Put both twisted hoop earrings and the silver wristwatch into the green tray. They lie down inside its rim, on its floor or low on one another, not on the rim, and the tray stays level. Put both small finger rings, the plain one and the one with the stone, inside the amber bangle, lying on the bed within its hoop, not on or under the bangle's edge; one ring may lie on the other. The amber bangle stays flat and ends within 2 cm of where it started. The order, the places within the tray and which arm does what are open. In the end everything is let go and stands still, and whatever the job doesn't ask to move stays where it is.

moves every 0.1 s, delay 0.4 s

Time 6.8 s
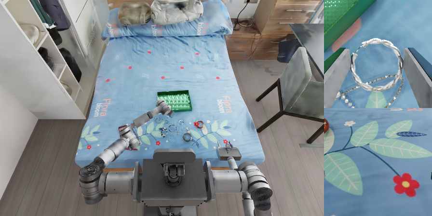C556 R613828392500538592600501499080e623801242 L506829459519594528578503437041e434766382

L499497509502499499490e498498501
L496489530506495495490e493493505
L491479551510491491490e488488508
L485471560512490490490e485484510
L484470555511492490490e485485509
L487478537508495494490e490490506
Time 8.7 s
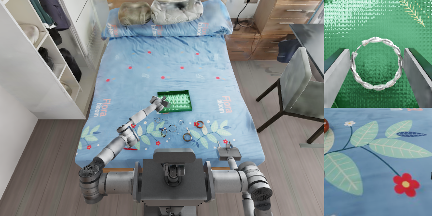C556 R613828392500538592600501499080e623801242 L500834488529581551587500451041e431762384

hold
L500501500
L500502500
hold
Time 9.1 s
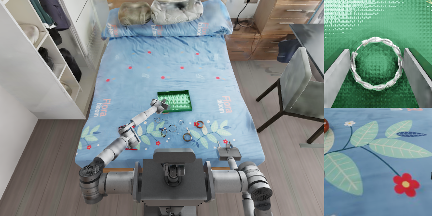C556 R613828392500538592600501499080e623801242 L500839487529582550587500451041e433764383

L500501500
L500502500
hold
L500502500
L500502500
L500502500
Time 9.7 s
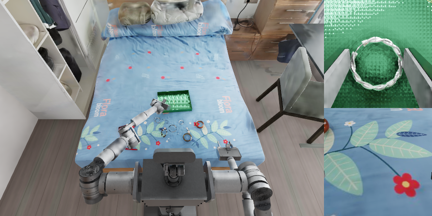C556 R613828392500538592600501499080e623801242 L500839487529582550587500451041e433764383

L500502500
L500502500
hold
L500502500
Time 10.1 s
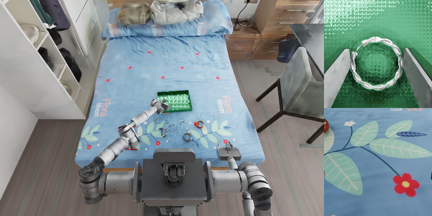C556 R613828392500538592600501499080e623801242 L500840487529581550587500451041e434764383

L501502500
hold
L500500500
hold
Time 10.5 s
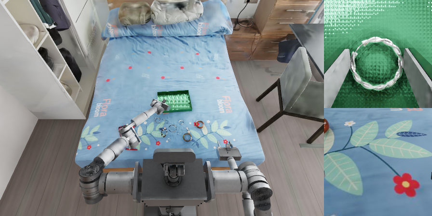C556 R613828392500538592600501499080e623801242 L500841487528581551587500451041e434763383

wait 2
L500500500500500500515
L500500500500500500515
L501485500500500500506
L500470500
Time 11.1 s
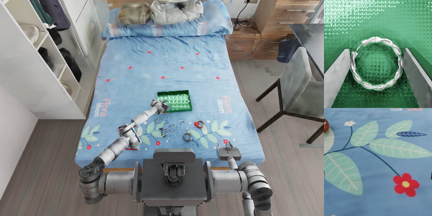C556 R613828392500538592600501499080e623801242 L500841487528581551587500451041e435763383

L494459496
L487454492
L474460483e459518499
L465465476e454525494
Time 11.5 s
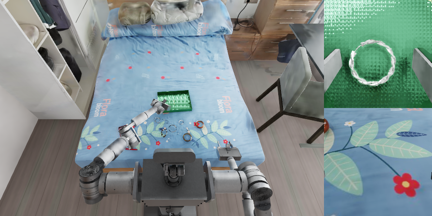C556 R613828392500538592600501499080e623801242 L500838486529582550587500451054e432764383

L464469472
L463468473
L477482485
L493496498
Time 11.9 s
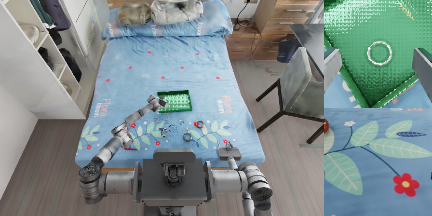C556 R613828392500538592600501499080e623801242 L494819480529582550587500450054e419767384

hold
hold
hold
hold
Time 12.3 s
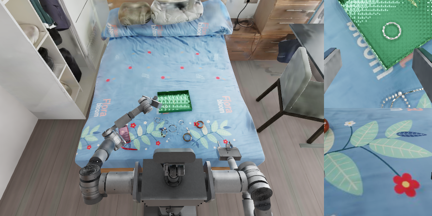C556 R613828392500538592600501499080e623801242 L482809472529581551587500451054e404771382

R500485500500500500460
R500470500500500500460
R494458504501500500474
R493466507501500500494
R494474507505502503500
R497487503503503504500e407498524
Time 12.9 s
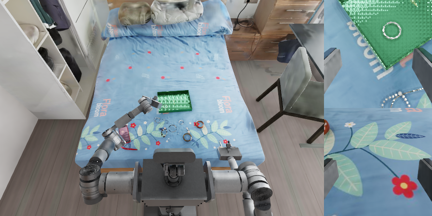C556 R613825392500539592600501500050e620801242 L482809472529581550587500451054e404772382

R499498500e440498519
R502498501501503504500
hold
hold
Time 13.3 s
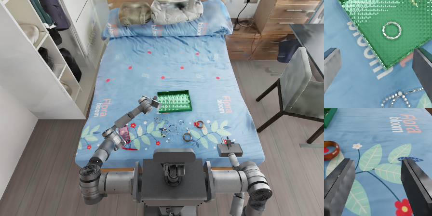C556 R610812394499536593600498502034e594805247 L482809472529581550587500451054e404772382

hold
R495503503499499501500e499502504
R481513512497496503500e498508515
R463522523494492506500e497515529
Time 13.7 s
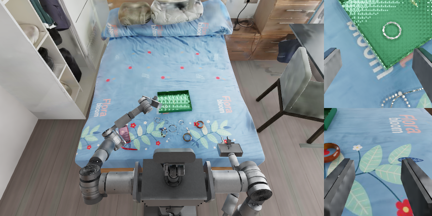C556 R610811394500535594600501500034e580805252 L482809472529581550587500451054e404772382

R445528533491489508500e497520543
R432530539489486508500e496521555
R422529541487484507500e495520565
R419524539484483504500e495516573
R422518535482483500500e495511580
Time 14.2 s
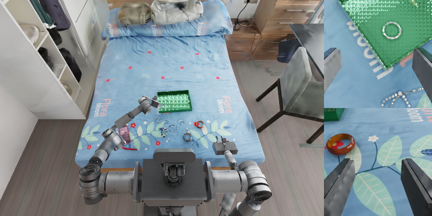C556 R599820400489543590599508508034e579809260 L482809472529581550587500451054e404772382

R433510531483485496500e495503582
R448504526483488491500e495496580
R465497522483492487500e496489577
R481489520486496485500e496484571
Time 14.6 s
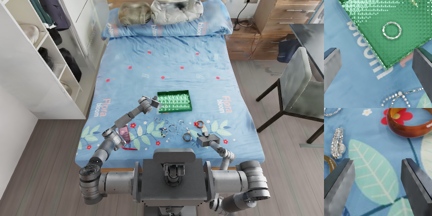C556 R566835414466562570594521527034e577816287 L482809472529581550587500451054e404772382

R495484518489499484500e497481560
R503483514492501485500e498481549
R505483512495502488500e498484536
R504488508497502493500e499490521
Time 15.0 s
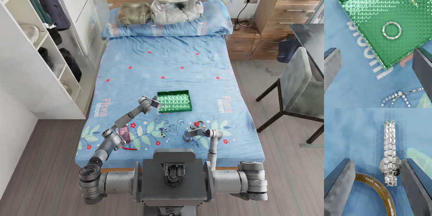C556 R548840421466582546592518535034e575815316 L482809472529581550587500451054e404772382

R501493504e500496508
R500498502
hold
hold
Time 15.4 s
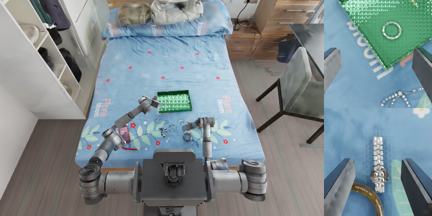C556 R548835426487594533595502532034e574808337 L482809472529581550587500451054e404772382

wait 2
R499507501500499500500e501502497
R497520503500497500500e503504494
R497523503500497500500e504505494
R499512500e502502497
R500503499
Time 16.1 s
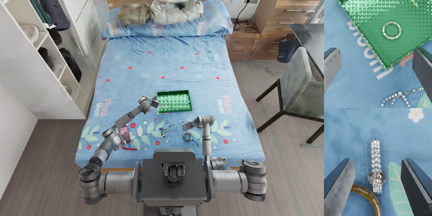C556 R548834427488594532595501532034e574807339 L482809472529581550587500451054e404772382

hold
hold
hold
R500504500e501501499
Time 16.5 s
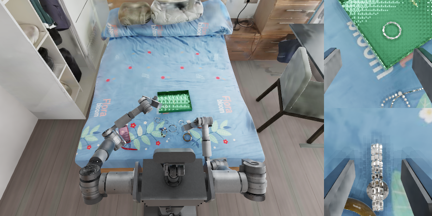C556 R547840428488594532594500534034e575808337 L482809472529581550587500451054e404772382

R500511500e501503495
R500513499e501503494
R500507498e501502497
R500502499
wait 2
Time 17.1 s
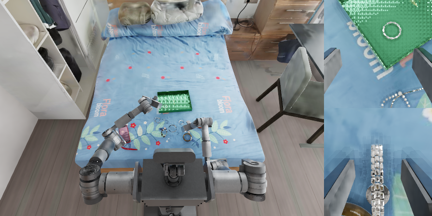C556 R547843428488594533594500535034e575809336 L482809472529581550587500451054e404772382

hold
R500501500
R500502500
R500503500
R500503500e516503505
R501503500e519504506
R505503502
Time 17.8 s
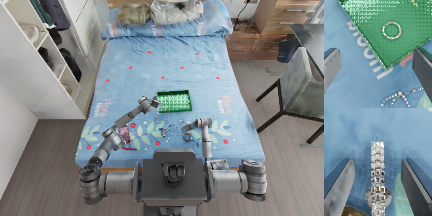C556 R547844428488594532594500535034e575809335 L482809472529581550587500451054e404772382

R500500500
R500500500
R500500500
R500499499
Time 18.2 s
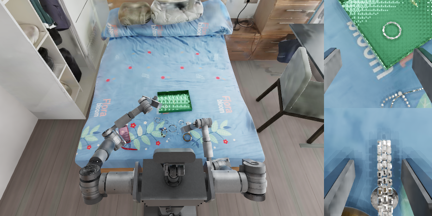C556 R546845427487594532594501535034e580810336 L482809472529581550587500451054e404772382

R501498499
hold
hold
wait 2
R499500500500500500472
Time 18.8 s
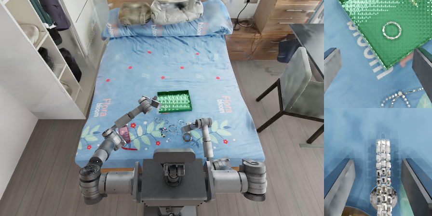C556 R546845427487594532594501535034e580810337 L482809472529581550587500451054e404772382

R500500500500500500472
R500500500500500500492
R500500500500500500496
hold
R500500500500500500496
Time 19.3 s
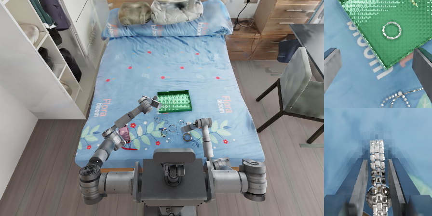C556 R546845427487594532594501535013e580811337 L482809472529581550587500451054e404772382

R500485500
R500470500
R499459509
R499453516e504481536
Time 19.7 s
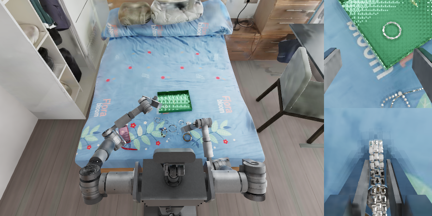C556 R546845427487594532594501535012e580810337 L482809472529581550587500451054e404772382

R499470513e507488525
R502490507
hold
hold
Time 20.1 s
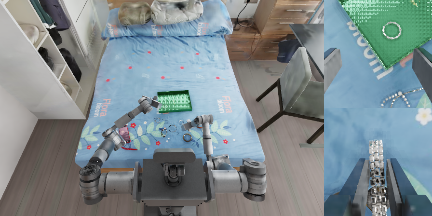C556 R547833428488594531594501535010e579807342 L482809472529581550587500451054e404772382

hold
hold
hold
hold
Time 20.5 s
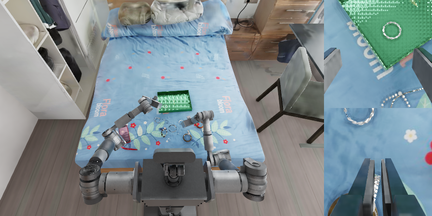C556 R547828431488594532594500535004e580804348 L482809472529581550587500451054e404772382

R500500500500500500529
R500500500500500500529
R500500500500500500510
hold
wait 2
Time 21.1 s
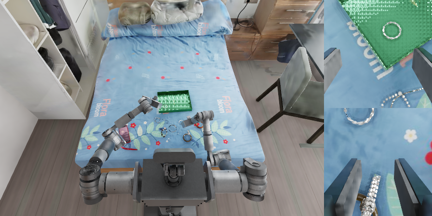C556 R547828431488594532594500535029e580804348 L482809472529581550587500451054e404772382

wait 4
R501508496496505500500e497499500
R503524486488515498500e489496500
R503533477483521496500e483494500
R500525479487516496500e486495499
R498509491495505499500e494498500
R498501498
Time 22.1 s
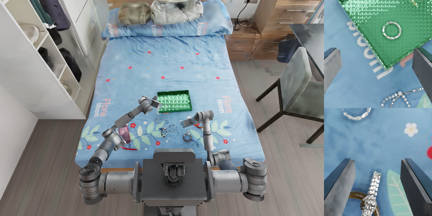C556 R548831429491596528596501528033e579804348 L482809472529581550587500451054e404772382

hold
hold
hold
R500506501e500501498
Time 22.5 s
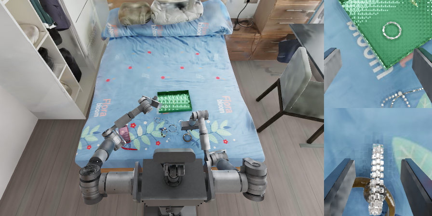C556 R548839422498599514600500510033e575803347 L482809472529581550587500451054e404772382

R500518500e502505493
R499521498e502506492
R500512498e501503495
R500503499
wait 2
